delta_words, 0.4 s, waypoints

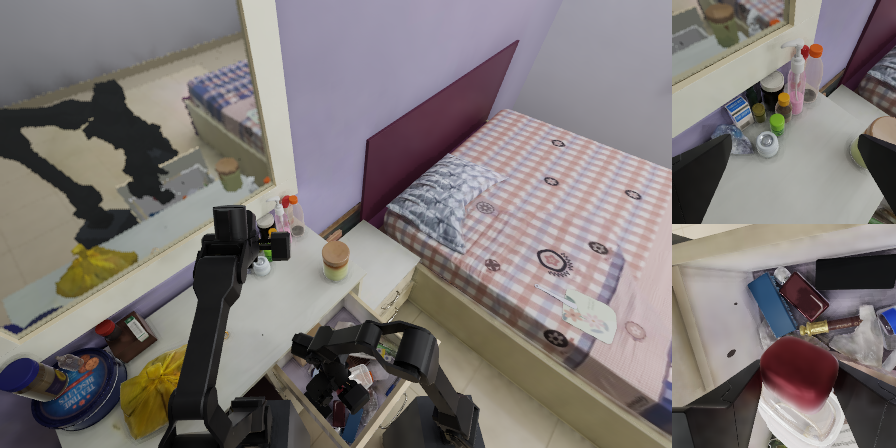R 18 953 201, 18 96 -22, -60 28 75, 41. L -197 596 450, -3 64 77, 100 0 4, 86. Camera 885, 0 77 64, 100 0 0

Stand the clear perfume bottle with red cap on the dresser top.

R left 20 up 80 away 50 tipaway 15 cw 17 tipleft 22 close 11 L right 0 tipaway 0
